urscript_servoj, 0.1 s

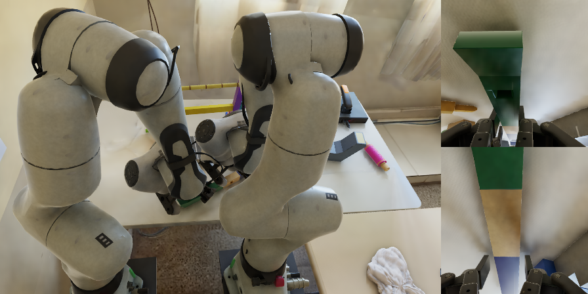R joints -4 11 7 -157 -93 149 -25, 364 -240 16, 24 -46 -85, 89 46 0, 48. L joints -40 13 0 -157 -151 142 -6, 298 -104 23, 32 -64 -70, 89 45 0, 27. Camera -317 -1 922, 66 -13 -74, -12 -99 7
servoj([-0.0617, 0.1853, 0.1179, -2.7423, -1.6231, 2.6088, -0.4308]) # right
rq_move(116) # right
servoj([-0.6943, 0.2312, -0.0004, -2.7390, -2.6396, 2.4852, -0.1103]) # left
rq_move(177) # left

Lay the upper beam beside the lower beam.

servoj([-0.0672, 0.1836, 0.1152, -2.7384, -1.6495, 2.6101, -0.4240]) # right
rq_move(118) # right
rq_move(255) # left
